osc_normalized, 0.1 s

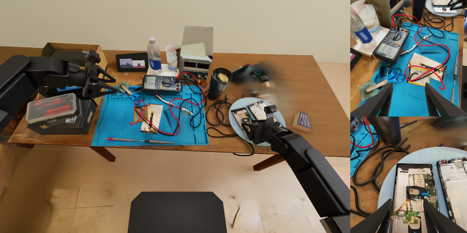R 505 -276 45, 73 30 -62, 31 -95 -10, 47. L 590 243 174, 25 -75 -61, -95 -31 0, 47. Base. Camera 219 28 600, 50 -1 -87, 0 -100 1

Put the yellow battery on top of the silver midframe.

[-0.044, 0.076, 0.016, -0.059, 0.091, 0.093, -0.21, 0.000, 0.000, 0.000, 0.000, 0.000, 0.000, 0.03, 0.000, 0.000, 0.000]
